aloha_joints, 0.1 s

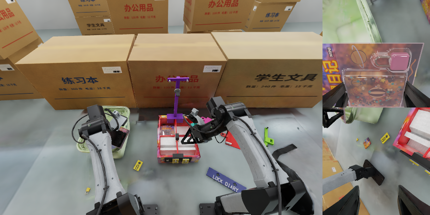R joints 10 84 94 -93 -47 -11, 220 -35 294, -5 74 -67, 39 -61 -69, 51. L joints 24 77 84 -73 9 46, 280 297 246, 44 2 -90, -36 -91 -20, 68. Camera -71 69 822, 68 1 -73, -1 -100 -2
[0.420, 1.342, 1.468, -1.271, 0.159, 0.804, 0.70, 0.181, 1.468, 1.639, -1.622, -0.824, -0.187, 0.52]

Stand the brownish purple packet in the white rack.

[0.341, 1.213, 1.345, -1.216, 0.195, 0.880, 0.57, 0.193, 1.474, 1.618, -1.627, -0.865, -0.204, 0.51]
